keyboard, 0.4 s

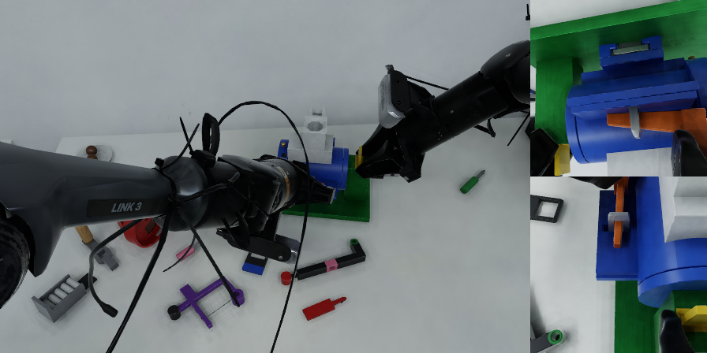R 125 462 471, -70 71 12, 17 0 99, 30. L 9 448 434, 23 65 73, -93 -7 36, 12. Camera 547, -4 72 69, 100 5 0

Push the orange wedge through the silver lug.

R> x30 L> d6 f2 s2 k1 l2 x12
